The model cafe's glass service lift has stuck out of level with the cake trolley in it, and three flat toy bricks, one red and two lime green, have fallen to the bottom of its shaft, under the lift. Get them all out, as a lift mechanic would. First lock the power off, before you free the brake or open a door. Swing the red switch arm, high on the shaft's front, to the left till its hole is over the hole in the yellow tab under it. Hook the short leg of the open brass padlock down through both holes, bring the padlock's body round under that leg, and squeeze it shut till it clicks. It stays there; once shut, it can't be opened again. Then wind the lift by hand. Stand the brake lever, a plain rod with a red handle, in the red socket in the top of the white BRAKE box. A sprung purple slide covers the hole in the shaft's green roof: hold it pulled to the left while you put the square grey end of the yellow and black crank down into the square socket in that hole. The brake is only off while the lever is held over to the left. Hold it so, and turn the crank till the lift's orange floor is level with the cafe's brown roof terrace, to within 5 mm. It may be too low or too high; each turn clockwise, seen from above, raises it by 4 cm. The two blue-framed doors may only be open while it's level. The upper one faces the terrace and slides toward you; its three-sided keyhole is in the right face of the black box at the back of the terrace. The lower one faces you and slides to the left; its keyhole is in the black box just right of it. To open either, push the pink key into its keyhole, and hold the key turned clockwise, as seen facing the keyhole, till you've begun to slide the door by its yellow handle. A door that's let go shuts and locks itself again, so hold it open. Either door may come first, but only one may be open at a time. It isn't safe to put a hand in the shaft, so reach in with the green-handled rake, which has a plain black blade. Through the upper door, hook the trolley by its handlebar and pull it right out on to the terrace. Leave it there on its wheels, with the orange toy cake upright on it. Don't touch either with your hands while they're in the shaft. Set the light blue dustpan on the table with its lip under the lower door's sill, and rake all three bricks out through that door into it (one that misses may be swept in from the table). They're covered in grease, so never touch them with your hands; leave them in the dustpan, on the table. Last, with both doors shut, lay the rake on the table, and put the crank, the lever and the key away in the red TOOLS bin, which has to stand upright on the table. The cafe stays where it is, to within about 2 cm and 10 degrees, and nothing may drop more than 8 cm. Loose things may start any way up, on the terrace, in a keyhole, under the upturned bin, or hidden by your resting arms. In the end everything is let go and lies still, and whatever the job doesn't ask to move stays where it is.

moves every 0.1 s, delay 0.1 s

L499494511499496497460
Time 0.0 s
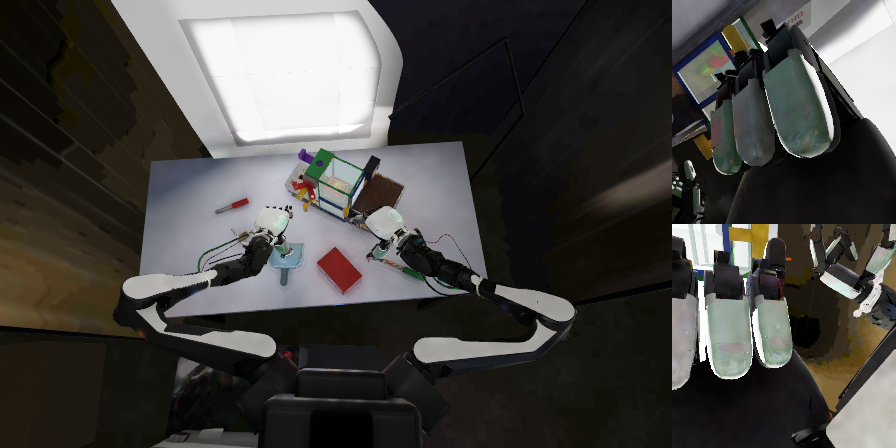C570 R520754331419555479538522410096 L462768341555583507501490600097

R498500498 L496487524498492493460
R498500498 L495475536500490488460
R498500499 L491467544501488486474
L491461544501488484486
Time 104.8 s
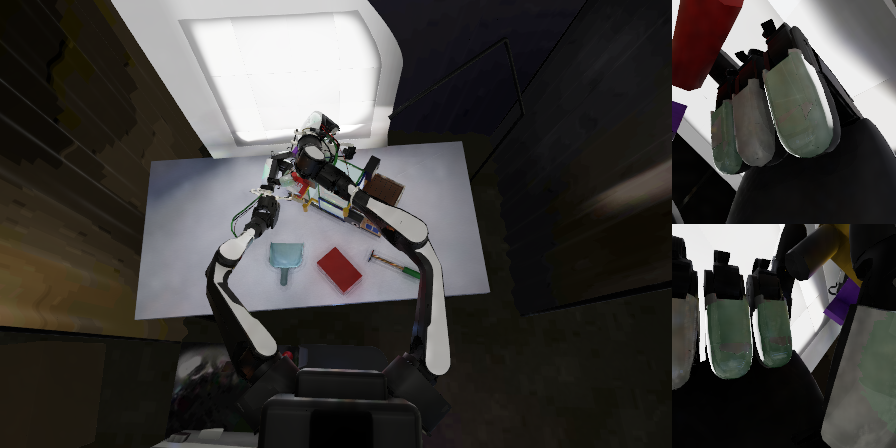C570 R495727393500600500526500403036 L473756399584453527469500595034

R495483500500499500505 L484499497500500500505
R493479500501499501505 L480500496500500501505
R492478500502500501505 L480499497500499502505
R492481500501499501505 L484499497500499502505
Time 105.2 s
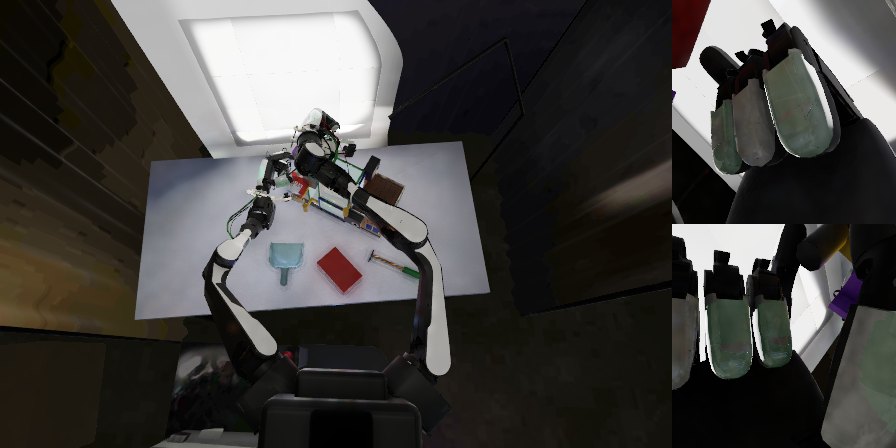C570 R495723393500600499526499403037 L468756398584453527469501595034

R493488500501499501505 L490500497500500501505
R494490499501499501505 L492500498500500501505
R495491499501499500505 L492501498500500501505
R495490500501499500505 L491500498501500501505
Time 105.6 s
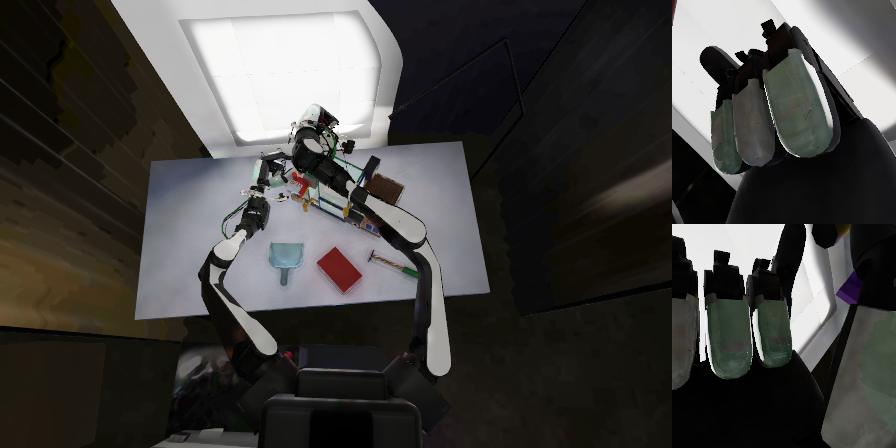C570 R494719393500600500526500403037 L464755398584453528469501595034

R495489500501499500505 L491501498501500502505
R494489500501499501505 L492501498500500502505
R494491500501500501505 L493500498500500501505
R495494500 L495500499
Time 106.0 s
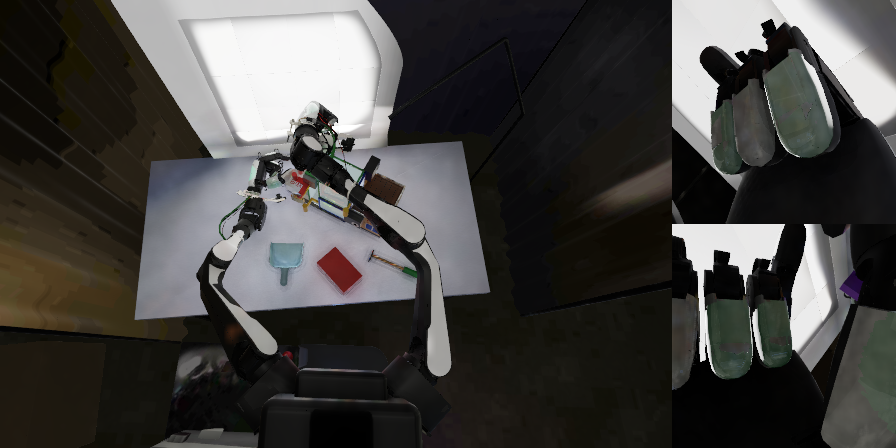C570 R494716393500600500526500403037 L462755397584453527469501595034

R496497500 L498501499
R496498500 L499502499
R497498500 L499502499
R497498501 L500502499
R497498501
R497498501 L500502499
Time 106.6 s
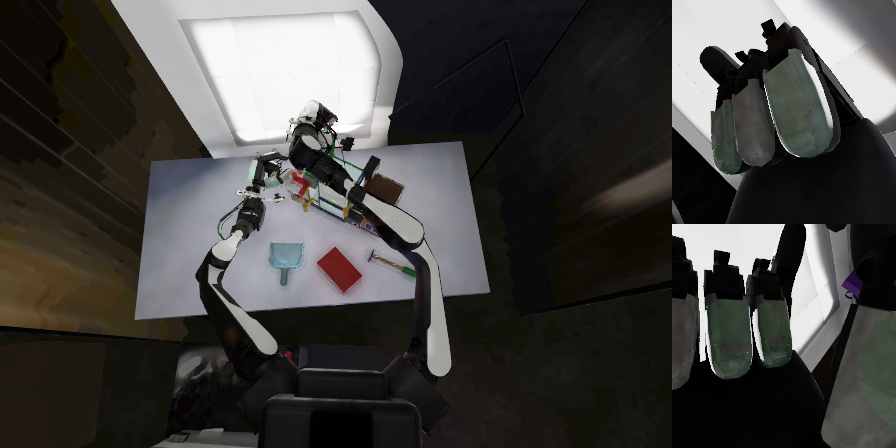C570 R494715393500600500525500403037 L461755397584453527469501595034

R497498500
R497498500
R497498500
R498499500
R498499500
R498499500
R493496495499495500500
R489494490498492500500
R486503481498489500500
R485512475497487500500
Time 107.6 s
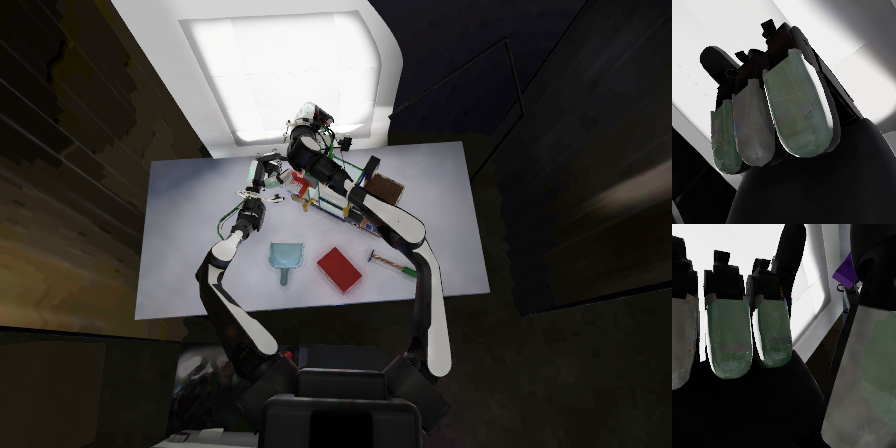C570 R490714390501600498532498405037 L461755397584453527470500595034

R489518474496487500500
R493521475496488499500
R495522474497488499500
R494523471497487499500
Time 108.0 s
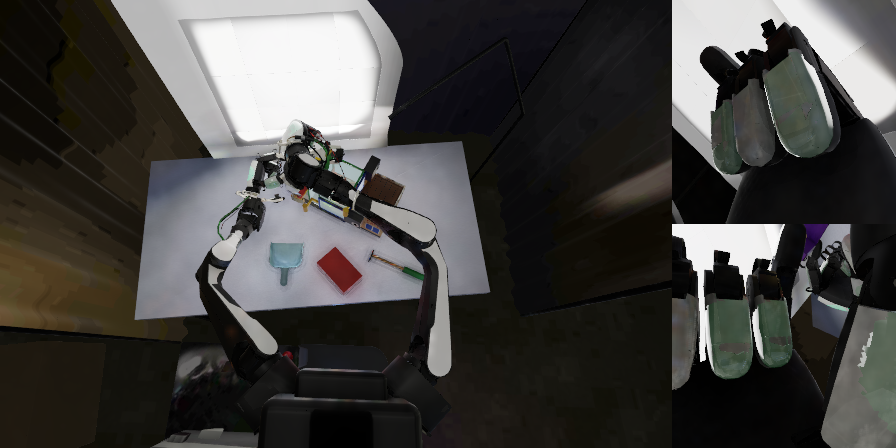C570 R484719380502600494549494413037 L461755397584453527470500595034

R498517481497492500500
R498517482498492500500
R495518478498490500500
R492522471497487501500
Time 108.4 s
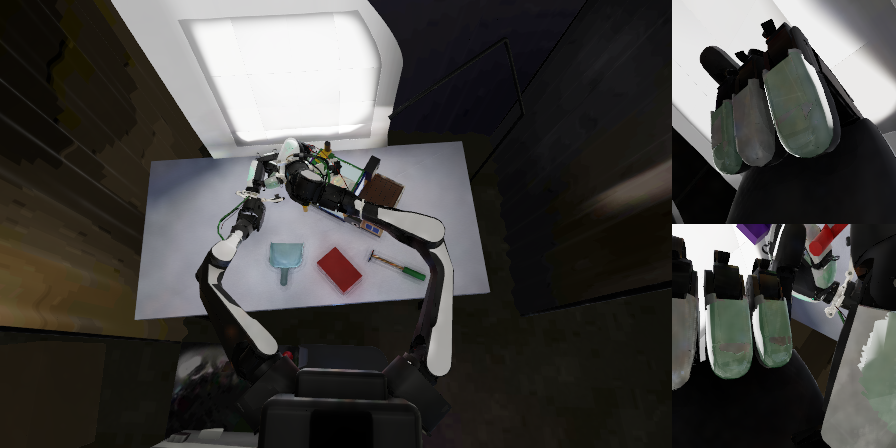C570 R481726371503600491560491420037 L461755397584453527470500595034

R495518479498491501500
R495518479498491500500
R495521476498490500500
R493524471498488500500
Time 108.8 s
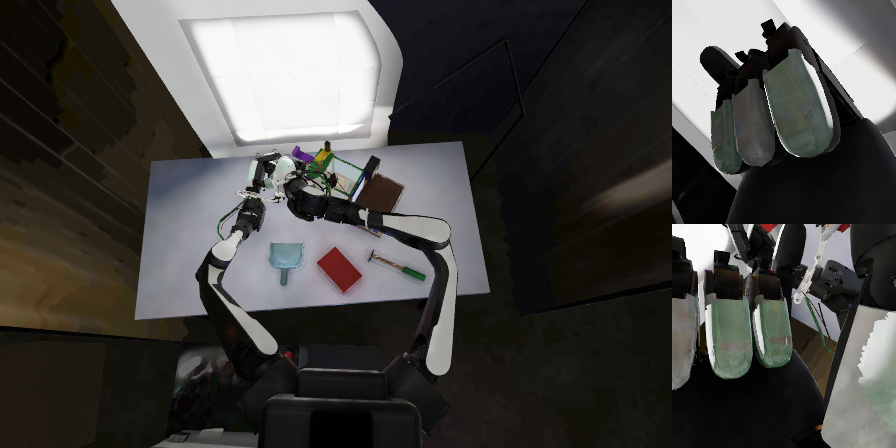C570 R477732362503599489570490430037 L461755397584453527470500595034

R495519479498491500500
R495520479497491500500
R495523477498489500500
R493526472498487500500
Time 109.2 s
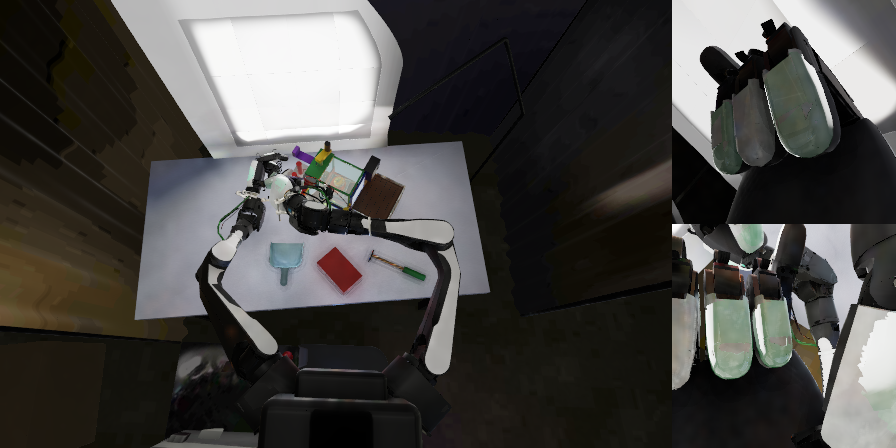C570 R474739353504599487579489440037 L461755397584453527470500595034

R496521478498491500500
R498522479497492500500
R497525476498490501500
R496528472498488501500
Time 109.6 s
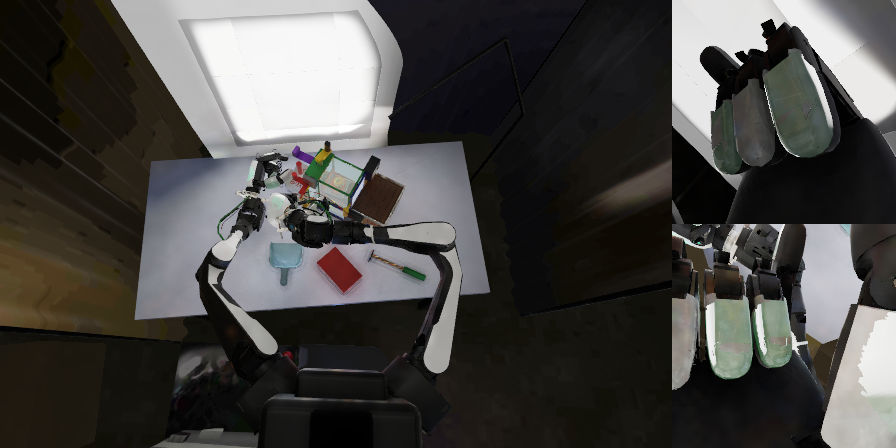C570 R471746344505599485587488452037 L461755397584453527470500595034

R499523478498491500500
R498523479497492500500
R495525477498490501500
R493528473498488501500
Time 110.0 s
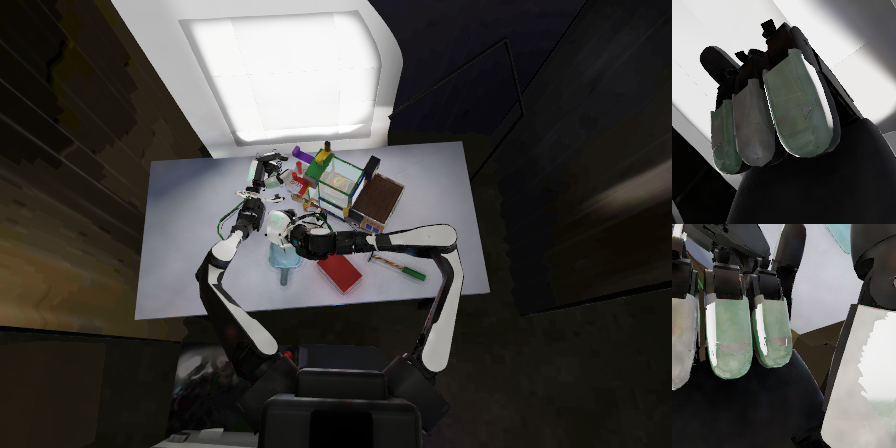C570 R468754336506599484592489464037 L461755397584453527470500595034

R496523478498491500500
R493523479498492500500
R487525479499490501500
R483528475498488501500
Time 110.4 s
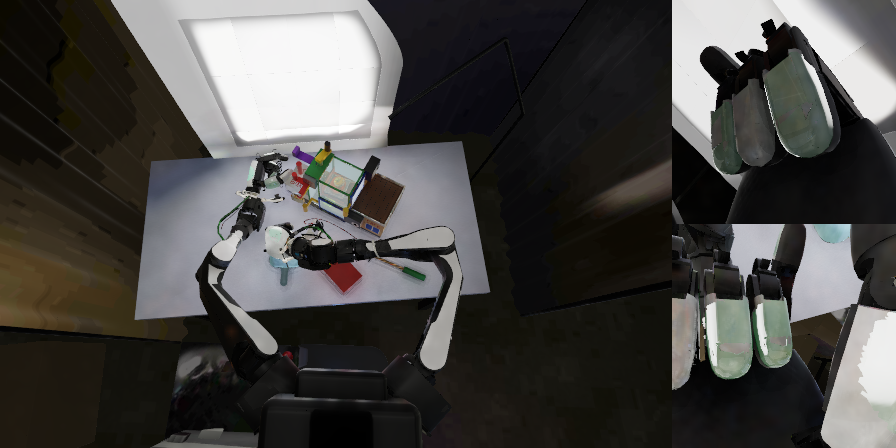C570 R466762329507599485596489475037 L461755397584453527470500595034

R487523477497491500500
R486523478497492500500
R484523480498492501500
R483522480499492501500
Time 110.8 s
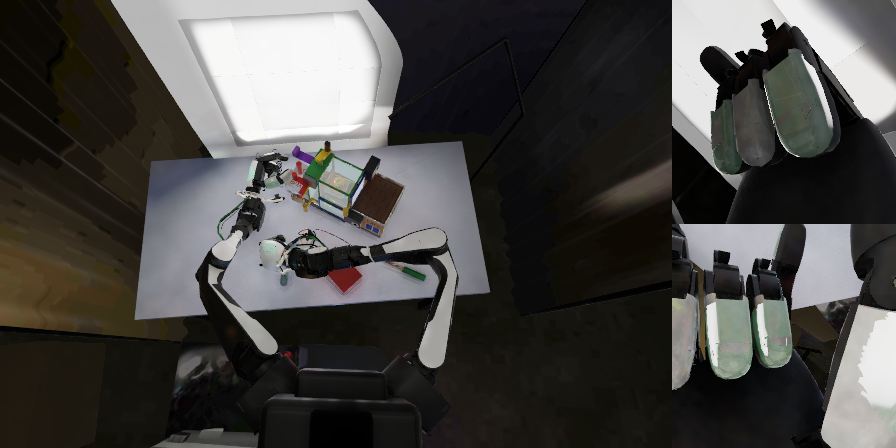C570 R460770322508598484599490487037 L461755397584453527470500595034

R486520480498493501500
R490514485498495501500
R494513490499497500500
R497513494
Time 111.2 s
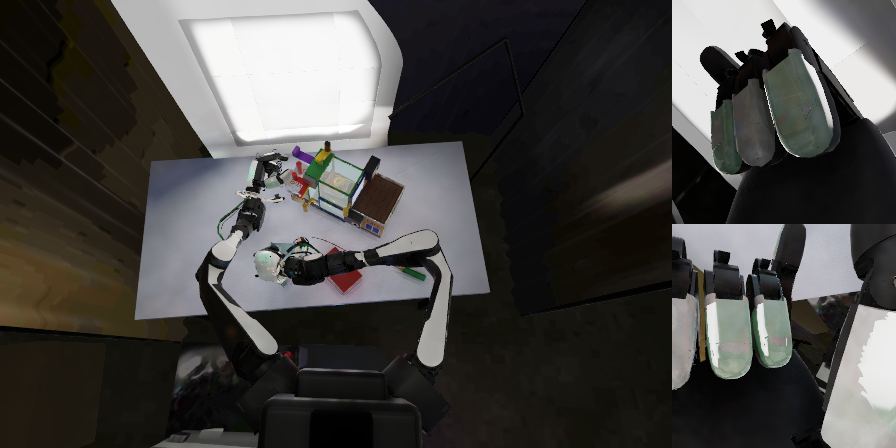C570 R455776317508598483600491495037 L461755397584453527470500595034

R498514494
R499512494499498500500
R499511494
R499510496
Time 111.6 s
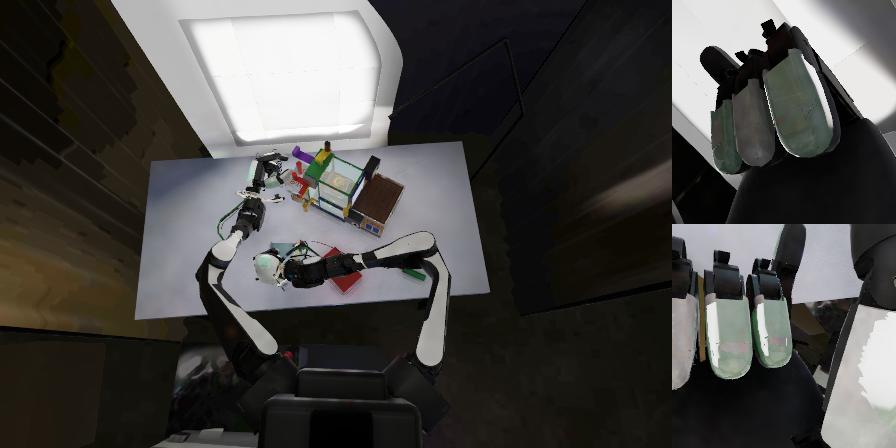C570 R455780316508598484600491497037 L461755397584453527470500595034

R499509496
R499509495
R499506496
R499504497
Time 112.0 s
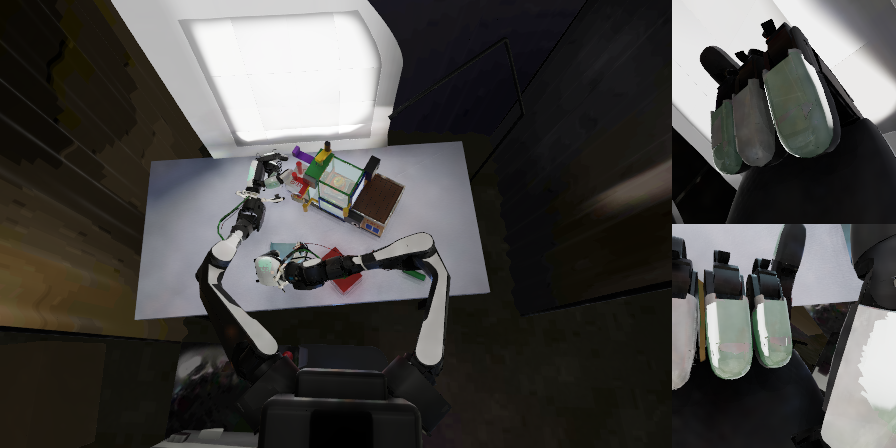C570 R455782315508598484600491497037 L461755397584453527470500595034

R499502499
hold
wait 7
R499507498
R500515496
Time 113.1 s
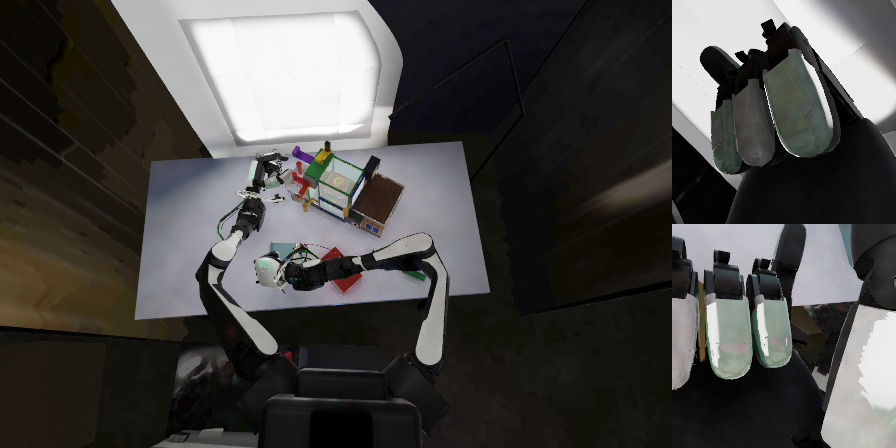C570 R454783314508598484600491497037 L461755397584453527470500595034

R501521493
R501522492
R501516494
R501508496499499500460
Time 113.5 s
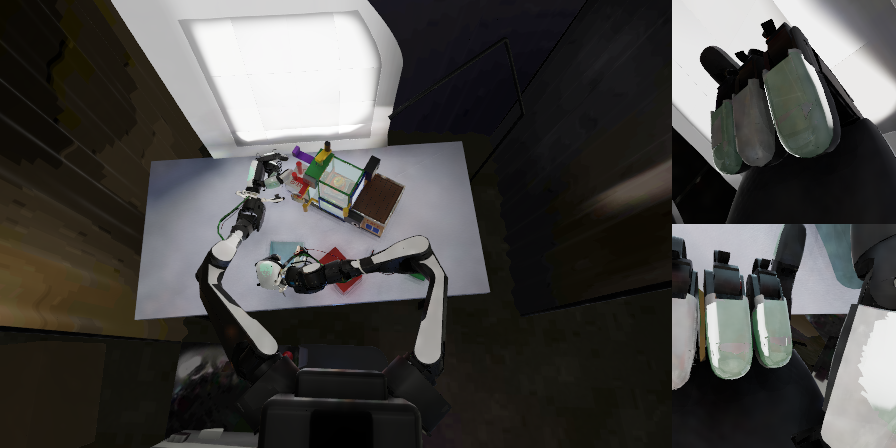C570 R454790313508598484600492497037 L461755397584453527470500595034

R500503498500499500460
R500500500500500500472
R501500500500500500472
R501500500500500500472
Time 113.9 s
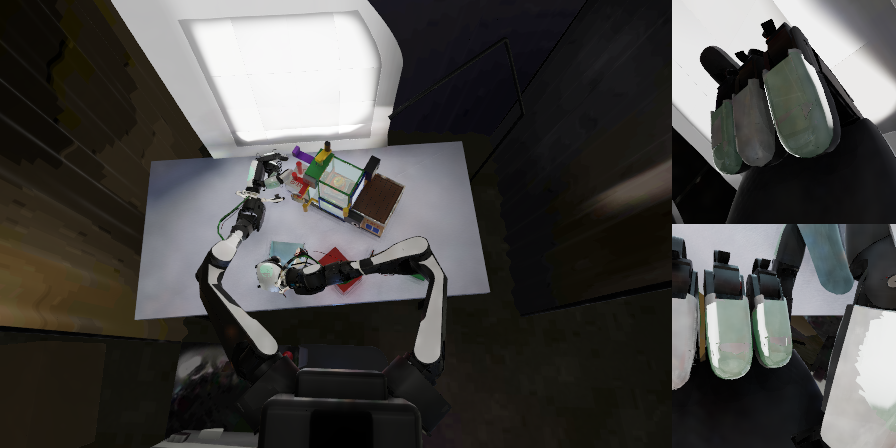C570 R454791312508598483600492498033 L461755397584453527470500595035

R501494500
R500488500
R500483500
R499480502
R499485504
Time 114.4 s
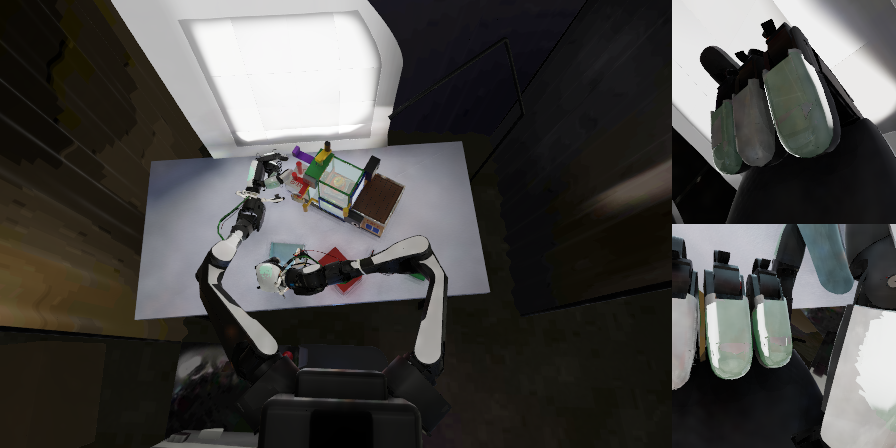C570 R454788311508598481600491498033 L461755397584453527470500595035

R499491504
R500496502
R501497501
R501498501
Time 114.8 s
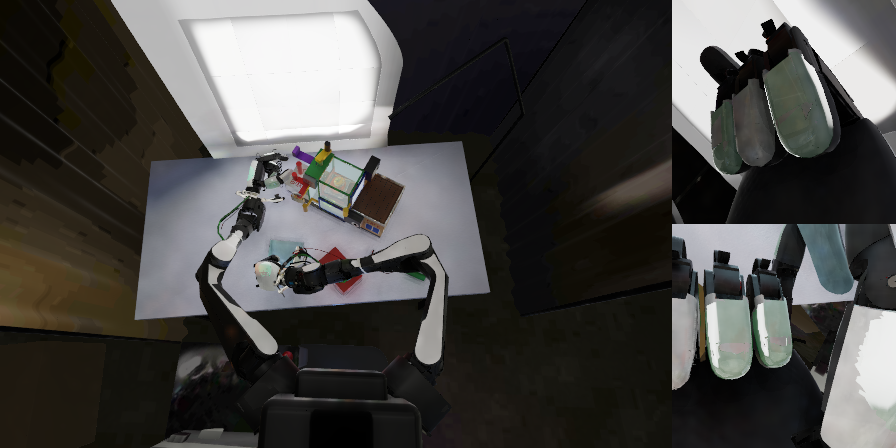C570 R454786312508598483600492498033 L461755397584453527470500595035

R500498501
R500498501
R500498501
R500498501
R500498501
R500498501
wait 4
R509501509500504499490
R517503519501509498490
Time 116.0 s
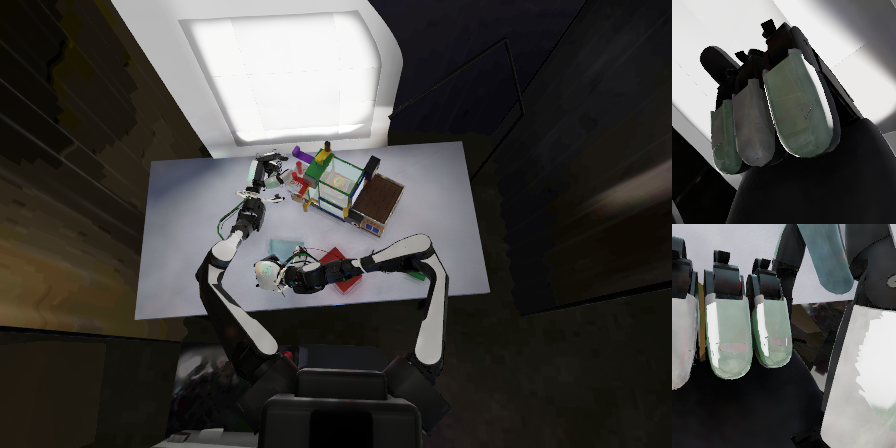C570 R454785312508598482600492498033 L461755397584453527470500595035

R525504528502512497490
R529505532502513497490
R522505523501510498490
R523505524501510498490
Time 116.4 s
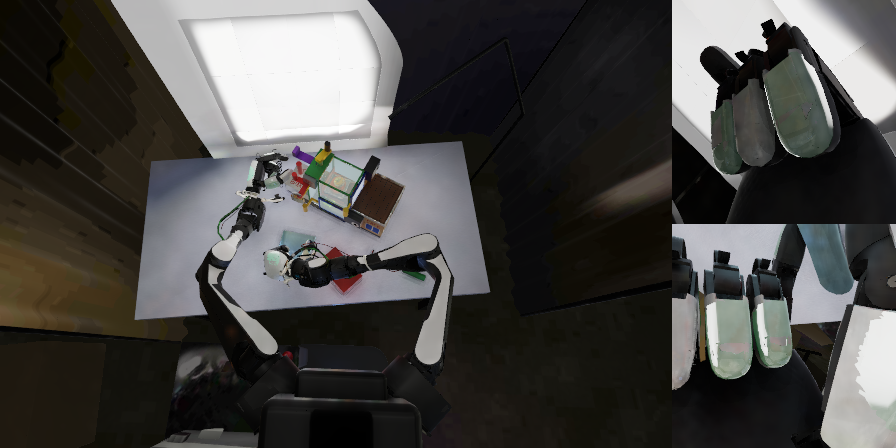C570 R462786321508598483598489483033 L461755397584453527470500595035

R526506526501512497490
R521505521501510497490
R521505521501509497490
R520505520501509498490
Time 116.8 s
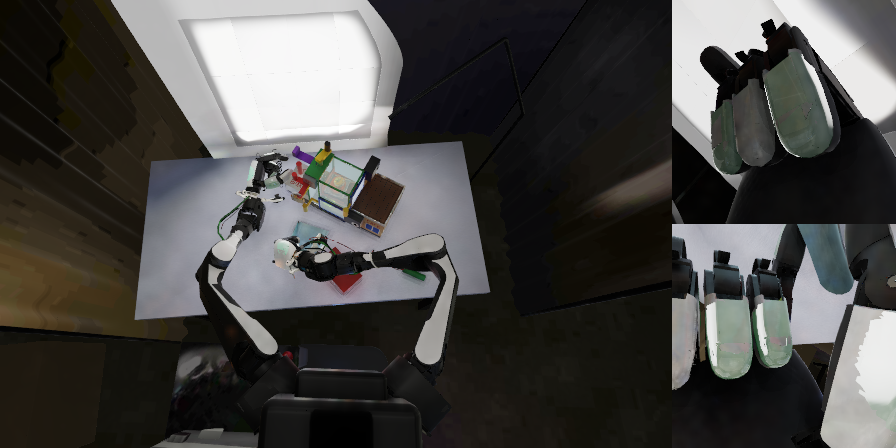C570 R470787328508598483595487471033 L461755397584453527470500595035

R518504520501509498490
R516504517501507498490
R513504514501506498490
R511503511501505499490
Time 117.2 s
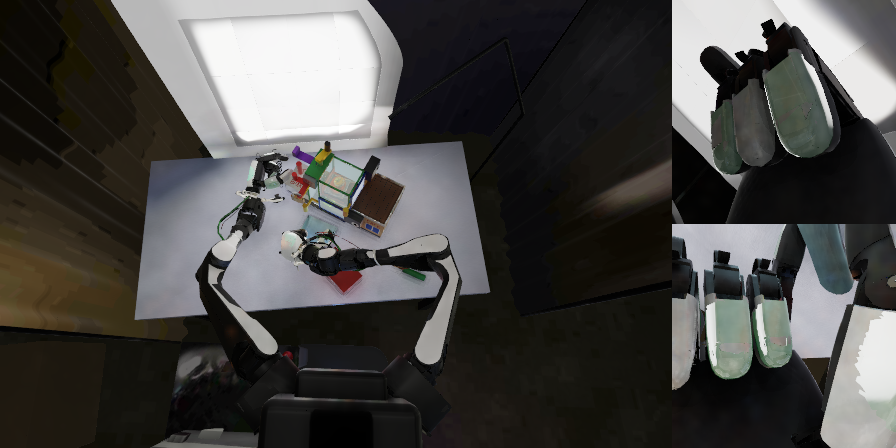C570 R475788334508598483591486462033 L461755397584453527470500595035

R509503509500504499490
R509503508500503499490
R508503508500503499490
R508503507500503499490
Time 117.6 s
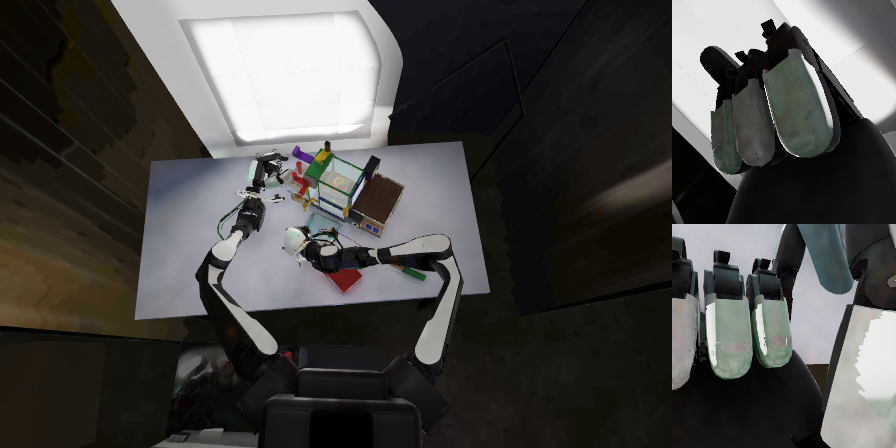C570 R478788336508598483590486458033 L461755397584453527470500595035

R507503507500504499490
R506503506500503499490
R504502504
R502502502
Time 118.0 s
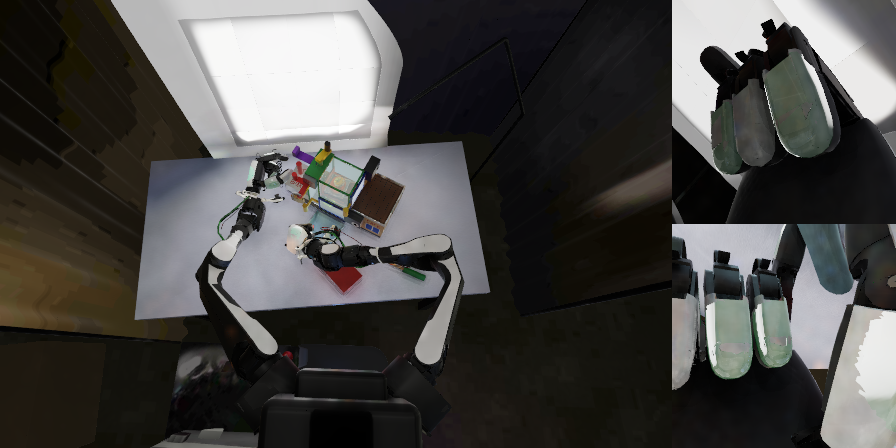C570 R480788338508598482588485455033 L461755397584453527470500595035

R502502501
R502502500
R501502500
R501502501
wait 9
R503502502500500499490
R505505505500499498490
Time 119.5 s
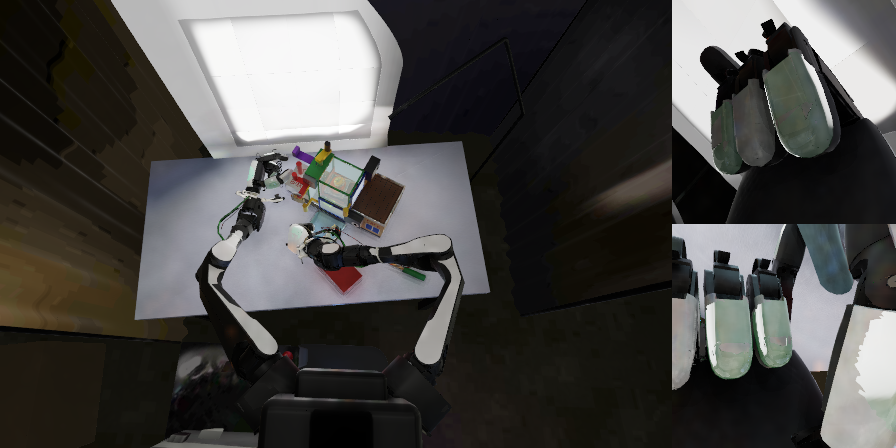C570 R481789339508598482588484454033 L461755397584453527470500595035

R506506506
R506505507
R506504508
R506503508
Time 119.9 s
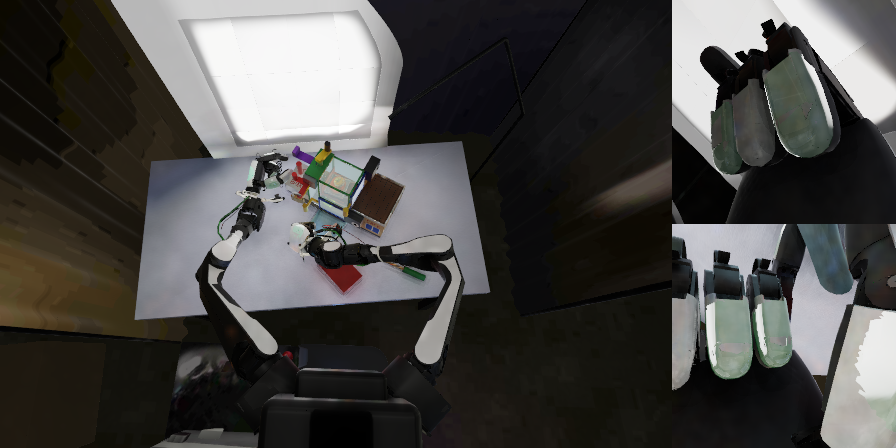C570 R482790341510598483588483456033 L461755397584453527470500595035

R505502505500501499519
R504502502499501499519
R503502501499501499514
R502501501500500499509
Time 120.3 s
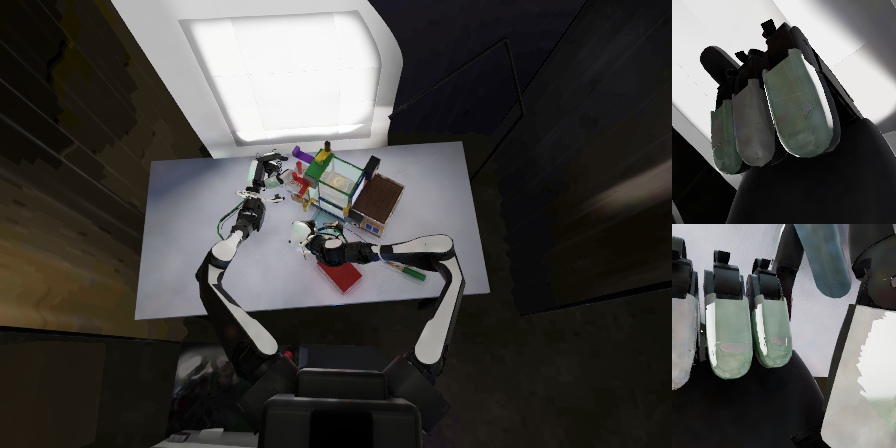C570 R483791342510598483588483456036 L461755397584453527470500595035

R501500500500500500507
R501500499500500500506
R501500499500500500506
R501501500500500500505
R499490499499500500505
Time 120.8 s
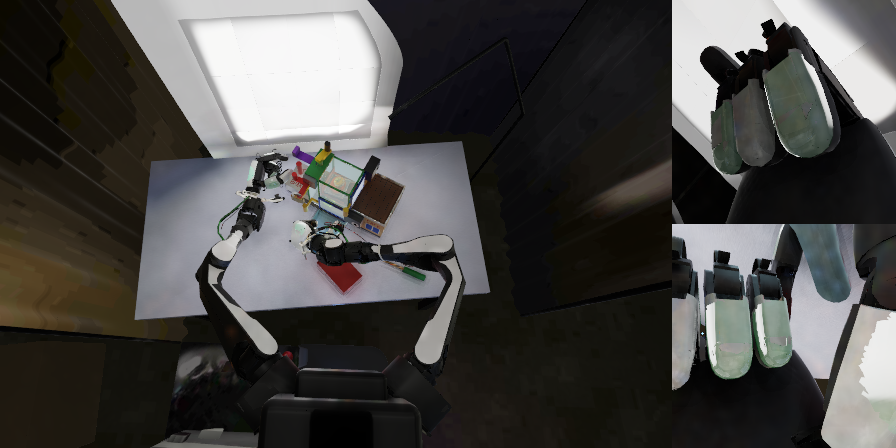C570 R483791343511598483588483456039 L461755397584453527470500595035

R498478499499500500505
R496469500500500501505
R495464503502500501505
R497476502501501501505
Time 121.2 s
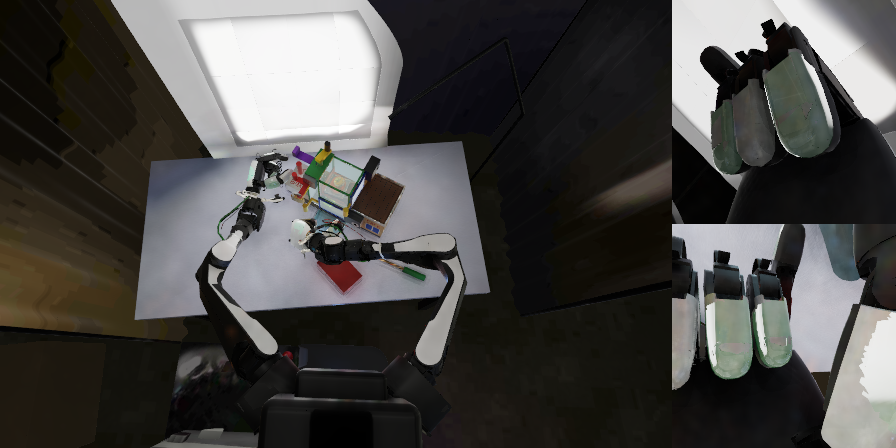C570 R483785342512598481588481456040 L461755397584453527470500595035

R498488502501501501505
R499496501500500501505
R500499499500500500505
R500500499500500500505
